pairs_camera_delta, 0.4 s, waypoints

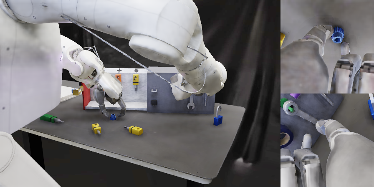R 189 -2 973, 48 4 88, 87 5 -48, 20, tips -42 -85 195, -38 -109 193, -23 -77 97, -3 -80 91, 15 -86 82. L -105 84 1025, -1 93 37, 99 -5 13, 30, tips -43 80 197, -42 118 197, -20 77 100, 0 78 93, 19 82 85. Camera 397, 0 -96 -29

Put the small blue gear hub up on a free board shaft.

R: position x=+0 y=+0 z=+0 grip=+3 thumb thumb_x=+0 thumb_y=-1 thumb_z=+0 index index_x=+0 index_y=+1 index_z=+0 middle middle_x=+0 middle_y=+0 middle_z=+0 little little_x=+0 little_y=+0 little_z=+0 | L: position x=-1 y=+3 z=+0 rotation rx=+0.1 ry=+0.2 rz=+0.5 grip=-30 thumb thumb_x=+3 thumb_y=+6 thumb_z=-3 index index_x=+2 index_y=-7 index_z=-3
